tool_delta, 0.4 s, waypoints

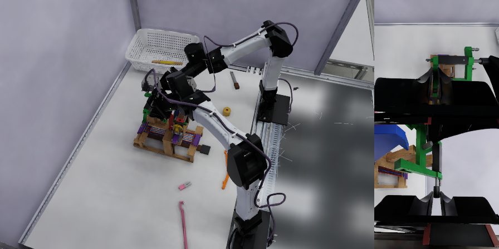R -114 831 761, -79 24 -56, -37 -92 12, 16. L -136 831 634, -82 51 26, 30 0 95, 12. Camera 1074, -1 82 57, 100 1 0

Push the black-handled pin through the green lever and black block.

R504501504500500500484 L500500500500500500488
